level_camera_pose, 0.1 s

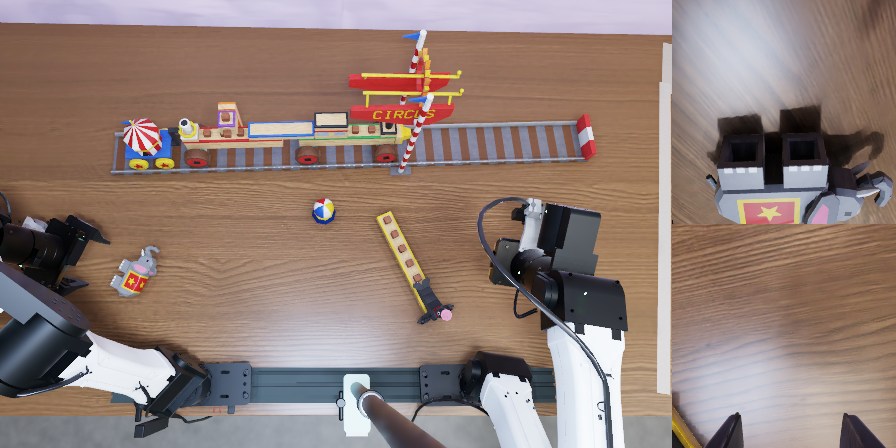R 303 744 167, 6 91 41, 99 0 -16, 31. L -415 833 171, 31 95 3, 42 -16 89, 81. Camera 912, 2 96 28, 100 -2 0
R576686292506591541599500484031 L396708293531595503542484589081

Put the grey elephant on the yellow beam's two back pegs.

R576686292506591541599500484030 L399712290534594496541489591082
